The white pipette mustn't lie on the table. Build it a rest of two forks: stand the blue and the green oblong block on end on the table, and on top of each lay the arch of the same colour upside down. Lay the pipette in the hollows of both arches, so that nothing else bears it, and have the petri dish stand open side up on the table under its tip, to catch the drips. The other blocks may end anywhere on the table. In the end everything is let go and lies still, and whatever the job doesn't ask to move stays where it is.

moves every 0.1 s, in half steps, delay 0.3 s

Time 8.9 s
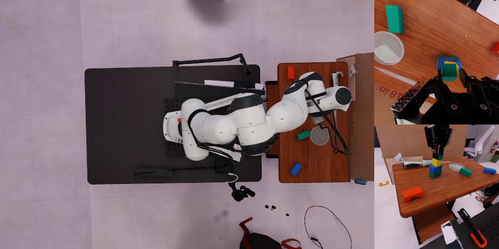C594 R639982250498600500456500590042e545852225

R497504499
hold
hold
R497498499500500500460
R497498499500500500460
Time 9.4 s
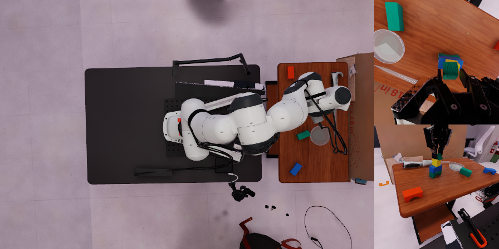C594 R640983250500600499457501590042e545852225

R498498501500500500463
R498498501500500500472
R498498501500500500472
R498498501500500500472
hold
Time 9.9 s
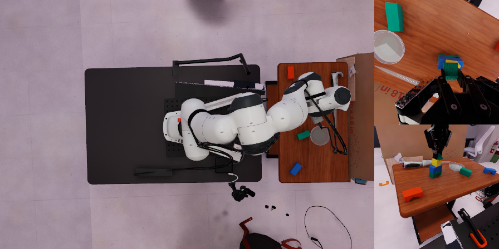C594 R640983250500600499457501590028e545852225

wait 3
R495478498
R489458496
R461452486500502500490
R434454475501504502490
R412462468502506504490
R406492465502508504490
R406518465504508503490
R412540468505508502490
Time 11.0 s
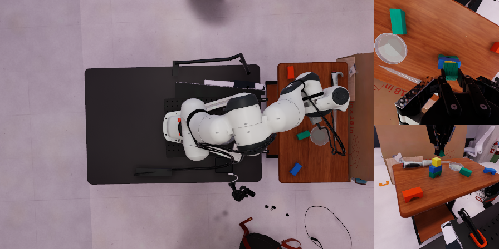C594 R636978249502600499457502590028e540849225

R428562473505506502490
R443574480504506500490
R461572484504506500490
R473572487504506500490
R484570490
